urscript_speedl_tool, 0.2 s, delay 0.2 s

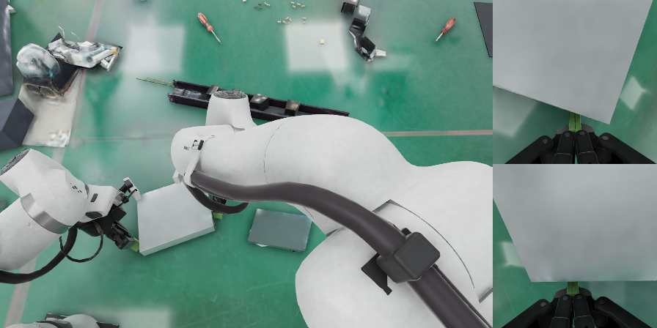R -74 825 250, -12 88 -47, 4 47 88, 0. L -281 826 167, 43 86 -27, 61 -49 -62, 0. Camera 851, 0 90 43, 100 0 0

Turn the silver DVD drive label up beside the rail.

speedl(in_tool([0.032, 0.008, -0.085, 0.02, 0.00, 0.01]), a=5) # right
rq_move(254) # right
speedl(in_tool([0.034, -0.004, -0.083, 0.00, -0.02, 0.00]), a=5) # left
rq_move(255) # left
